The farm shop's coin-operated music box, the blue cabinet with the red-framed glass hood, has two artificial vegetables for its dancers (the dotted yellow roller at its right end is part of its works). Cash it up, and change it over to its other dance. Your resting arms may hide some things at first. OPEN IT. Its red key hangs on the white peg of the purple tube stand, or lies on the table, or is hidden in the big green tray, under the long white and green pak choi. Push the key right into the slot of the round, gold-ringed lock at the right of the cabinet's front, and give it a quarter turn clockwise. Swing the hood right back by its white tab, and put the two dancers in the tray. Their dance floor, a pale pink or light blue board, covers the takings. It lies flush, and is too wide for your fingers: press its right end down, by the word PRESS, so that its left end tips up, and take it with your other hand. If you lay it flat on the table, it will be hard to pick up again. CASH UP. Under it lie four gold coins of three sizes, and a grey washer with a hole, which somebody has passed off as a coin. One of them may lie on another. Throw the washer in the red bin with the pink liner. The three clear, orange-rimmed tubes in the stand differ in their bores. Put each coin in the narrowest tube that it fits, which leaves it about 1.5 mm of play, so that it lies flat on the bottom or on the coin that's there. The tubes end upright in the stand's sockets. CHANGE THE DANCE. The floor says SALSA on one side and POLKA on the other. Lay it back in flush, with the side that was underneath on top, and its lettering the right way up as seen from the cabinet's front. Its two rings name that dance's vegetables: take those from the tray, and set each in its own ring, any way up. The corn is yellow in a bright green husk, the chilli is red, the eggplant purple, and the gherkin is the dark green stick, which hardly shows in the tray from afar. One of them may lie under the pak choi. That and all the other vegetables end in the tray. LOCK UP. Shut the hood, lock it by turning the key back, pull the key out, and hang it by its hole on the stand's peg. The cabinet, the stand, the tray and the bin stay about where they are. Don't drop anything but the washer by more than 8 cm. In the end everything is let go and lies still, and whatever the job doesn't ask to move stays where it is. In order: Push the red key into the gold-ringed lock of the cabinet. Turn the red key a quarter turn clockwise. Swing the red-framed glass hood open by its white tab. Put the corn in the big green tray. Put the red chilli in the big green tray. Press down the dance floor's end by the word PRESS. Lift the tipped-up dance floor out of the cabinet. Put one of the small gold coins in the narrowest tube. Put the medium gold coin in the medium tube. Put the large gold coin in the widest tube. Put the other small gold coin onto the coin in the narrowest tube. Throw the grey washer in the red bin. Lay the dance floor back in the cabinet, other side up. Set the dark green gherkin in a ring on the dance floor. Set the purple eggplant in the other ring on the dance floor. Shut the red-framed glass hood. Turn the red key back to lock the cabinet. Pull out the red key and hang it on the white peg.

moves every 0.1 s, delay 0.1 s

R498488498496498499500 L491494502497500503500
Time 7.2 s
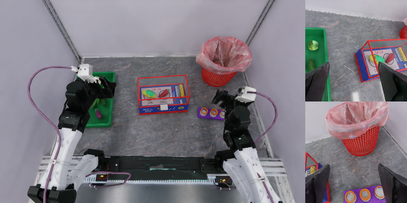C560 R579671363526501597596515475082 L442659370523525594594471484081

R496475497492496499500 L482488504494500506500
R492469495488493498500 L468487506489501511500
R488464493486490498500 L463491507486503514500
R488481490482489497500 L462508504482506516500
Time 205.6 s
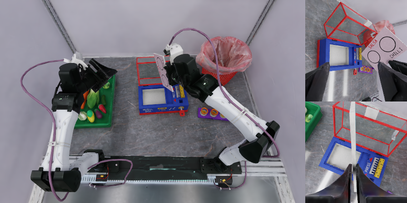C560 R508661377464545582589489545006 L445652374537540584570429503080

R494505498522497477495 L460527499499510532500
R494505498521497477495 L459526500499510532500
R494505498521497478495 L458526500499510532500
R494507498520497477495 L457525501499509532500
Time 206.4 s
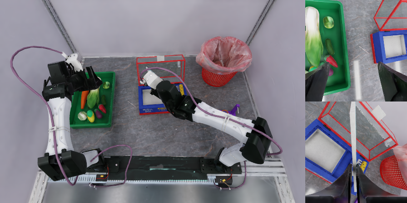C560 R503676373472535589564437545006 L422668376521561577597477491080

R490520498517498475495 L460515503500505527500
R490519497517497475495 L471510501500503520500
R490518497518497476495 L480507500500501513500
R490517497518497476495 L487505500499500508500
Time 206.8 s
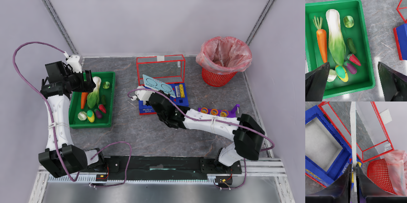C560 R501686371475531592542418539006 L414670377514563576599496486080

R489516496518497476495 L490505500499499505500
R489518495517497477495 L491504500499498504500
R489520495517498477495 L491504499499497503500
R492521496514499483495 L493503499500498502500
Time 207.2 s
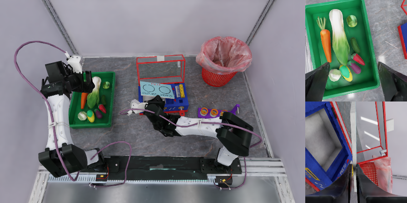C560 R498695370476525594517406529006 L413671377512564576599499485080

R495518498511500488495 L495503499
R497513499509501494495 L498503500
R498505500507501498495 L500502500
R498505499506501500495
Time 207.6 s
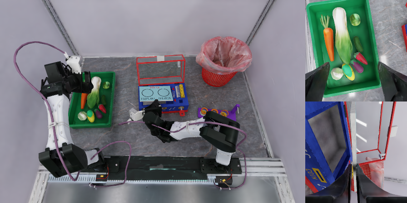C560 R497702369478522595505403523006 L411672377510565576599500487080

R499506498504501500495
R500508498503501500495
R500509498
R500509498
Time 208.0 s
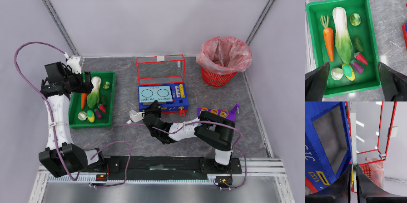C560 R497705370477519596505402521006 L411672377510565576599500487080

R500509498
R500509498
R501506497
R500503497
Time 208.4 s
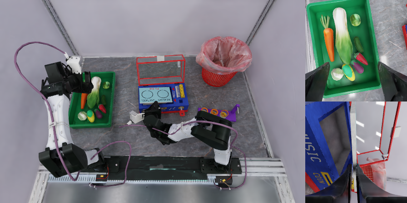C560 R496707370477519596505402520006 L411672377510564576599500487080

R501501497
R500500498
R500501498
R501501498
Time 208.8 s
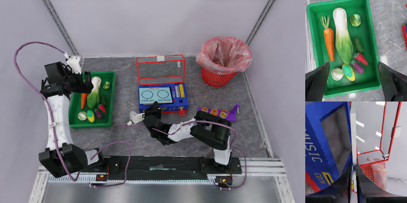C560 R496708370477518596505402520006 L411671377510564576599500487080

R500501498
R501501498
hold
hold
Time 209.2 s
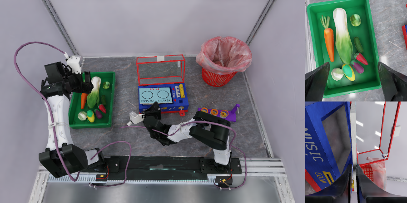C560 R497708369478518596505402519006 L411671377510564576599500487080

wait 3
R500503499
R500505498
R501507497499500500495
R501508496
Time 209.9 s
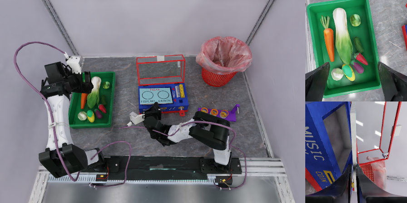C560 R497708369478518596505402519006 L411671377510564576599500487080

R501505497
R500503498
hold
hold
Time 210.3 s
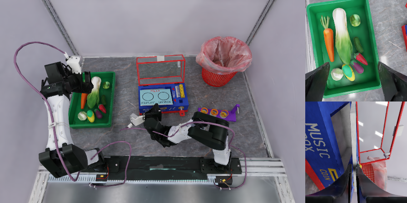C560 R497710368478519596503402520006 L411671377510564576599500487080

R503500501499501502495
R506501501
R508501501
R509500502
R507498502
R506498502
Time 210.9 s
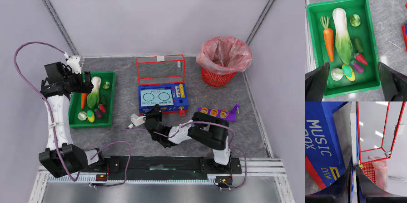C560 R498711368478518596504402519006 L411671377510564576599500487080

R503501500500500499495
R502503500501500497495
R501503500501500496495
R502505502501501495495
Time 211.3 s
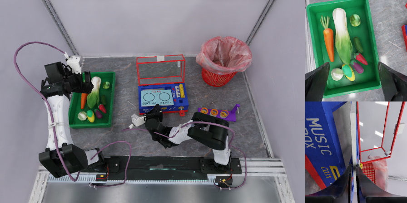C560 R499711368478518596503402519006 L411671377510564576599500487080

R501507501502501494495
R500506501502501495495
R500505501501500496495
R500503501
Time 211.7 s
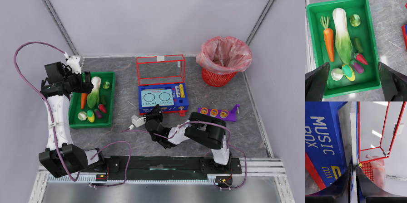C560 R499712368480516597499401516006 L411671377510564576599500487080

R500502501
hold
R500502501
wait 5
R500501504
R500501508
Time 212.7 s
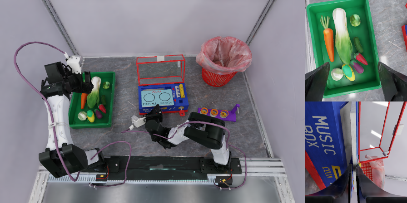C560 R499712368480516597498401516006 L411671377510564576599500487080

R499501510
R498500512
R498500515
R497499515
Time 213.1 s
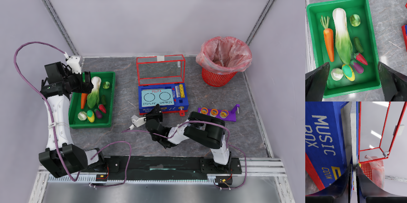C560 R499713369480517596497401517006 L411671377510564576599500487080

R496499516
R496498515
R496498513
R496497509
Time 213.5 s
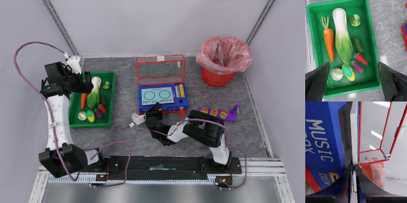C560 R499713372480517596497401517006 L411671377510564576599500487080

R496497505500500501515
R495497502500500501515
R495495504496500501516
R496492505492500502500
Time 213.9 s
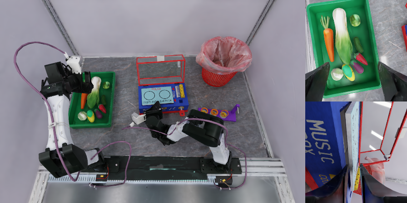C560 R499713373481518596495402517019 L411671377510564576599500487080

R496492506488500502505
R498492505486499503500
R498492506485499503505
R498492505484499504500
